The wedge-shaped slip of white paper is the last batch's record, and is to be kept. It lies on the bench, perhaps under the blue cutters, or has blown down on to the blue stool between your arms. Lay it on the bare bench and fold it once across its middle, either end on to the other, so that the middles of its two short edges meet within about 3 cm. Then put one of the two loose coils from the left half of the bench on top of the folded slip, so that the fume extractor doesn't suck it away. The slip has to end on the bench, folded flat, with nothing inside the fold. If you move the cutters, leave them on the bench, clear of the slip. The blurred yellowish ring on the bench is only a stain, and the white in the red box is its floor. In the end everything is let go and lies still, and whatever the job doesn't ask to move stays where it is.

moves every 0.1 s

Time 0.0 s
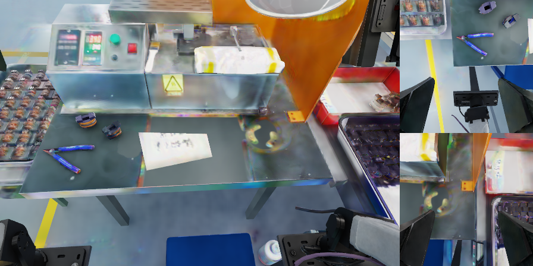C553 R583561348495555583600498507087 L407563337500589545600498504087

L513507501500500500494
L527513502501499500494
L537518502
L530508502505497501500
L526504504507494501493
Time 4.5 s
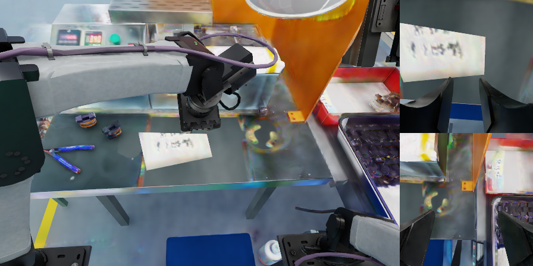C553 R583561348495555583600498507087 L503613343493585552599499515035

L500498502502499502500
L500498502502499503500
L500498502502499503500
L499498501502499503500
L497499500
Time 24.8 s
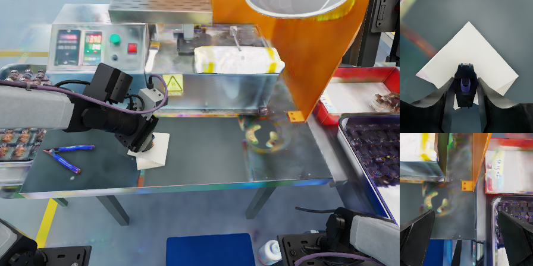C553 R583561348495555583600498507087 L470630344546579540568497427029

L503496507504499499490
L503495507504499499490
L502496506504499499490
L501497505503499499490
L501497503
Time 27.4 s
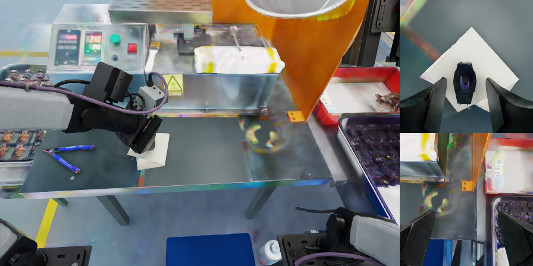C553 R583561348495555583600498507087 L470627346546577543569499427053

L494440495
L488437487
L479447476495501502500
L475455469492501504500
L479477474492501504500
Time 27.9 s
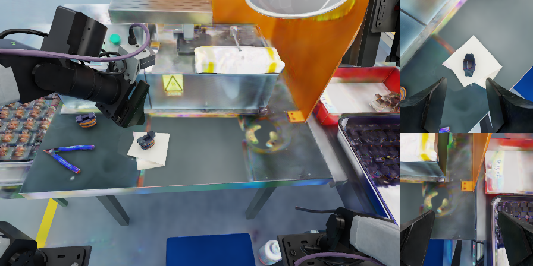C553 R583561348495555583600498507087 L467599344548573549570502429053

L488494479492503503500
L494509485492503503500
L497511490493503502500
L499507494495503501500
L500506496496503500500
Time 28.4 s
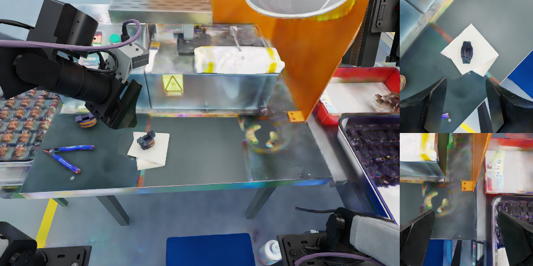C553 R583561348495555583600498507087 L464598340546576545569501428053

L501505498497502500500
L502504500
L502503500
hold
hold
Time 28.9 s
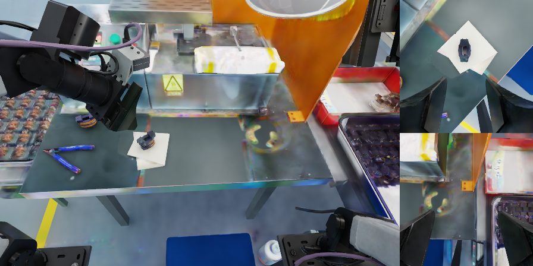C553 R583561348495555583600498507087 L464599339547577542568499427053

hold
hold
hold
hold
hold
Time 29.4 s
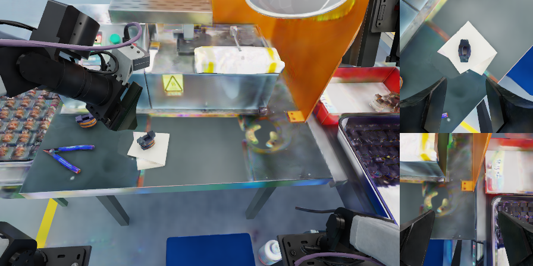C553 R583561348495555583600498507087 L464599339547577543568499427053

hold
hold
hold
hold
hold
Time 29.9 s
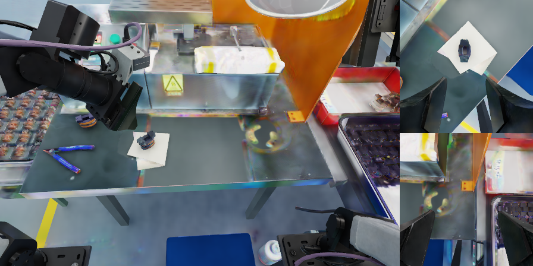C553 R583561348495555583600498507087 L464599339547577543568499427053

done
